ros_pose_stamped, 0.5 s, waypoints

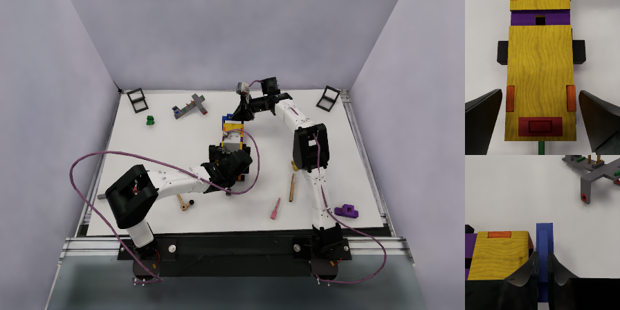R 522 -4 102, 6 94 -33, 100 -6 -1, 10. L 311 13 102, 87 -6 -50, -7 -100 0, 93. Camera -184 -1 961, 51 1 -86, 0 -100 -1
right_pose: {position: {x: 0.5222, y: -0.0042, z: 0.1021}, orientation: {x: -0.598, y: -0.556, z: -0.418, w: 0.400}}
right_gripper: {position: 0.0098}
left_pose: {position: {x: 0.3108, y: 0.0129, z: 0.1025}, orientation: {x: 0.864, y: -0.030, z: 0.502, w: 0.015}}
left_gripper: {position: 0.0931}

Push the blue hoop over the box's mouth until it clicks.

right_pose: {position: {x: 0.5228, y: -0.0040, z: 0.1030}, orientation: {x: -0.596, y: -0.559, z: -0.419, w: 0.395}}
right_gripper: {position: 0.0000}
left_pose: {position: {x: 0.3141, y: 0.0106, z: 0.0795}, orientation: {x: 0.867, y: -0.032, z: 0.497, w: 0.016}}
left_gripper: {position: 0.0940}
